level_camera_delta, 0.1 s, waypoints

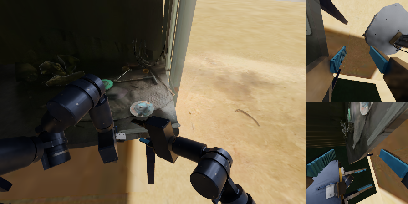R -55 465 361, -75 34 57, 27 94 -20, 91. L -145 507 287, 1 100 -1, 29 -1 -96, 48. Base. Head 14 41. Camera 563, 0 66 76, 100 0 0

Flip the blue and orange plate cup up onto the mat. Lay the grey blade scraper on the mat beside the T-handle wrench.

R500500500500500500499 L500500500500500500499 B505501498 E500499
